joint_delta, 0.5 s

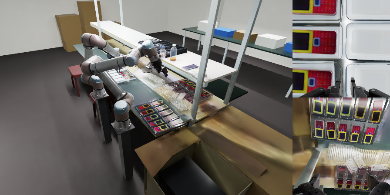R joints 45 -127 109 -95 -71 -42, 373 -367 442, 50 -4 -87, -1 100 -5, 88. L joints 116 -75 115 -130 -90 -60, 396 651 63, 0 0 -100, -100 4 0, 20. Camera -422 -1363 1048, 45 71 -55, 85 -53 0

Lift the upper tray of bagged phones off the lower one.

L500508500493500500499
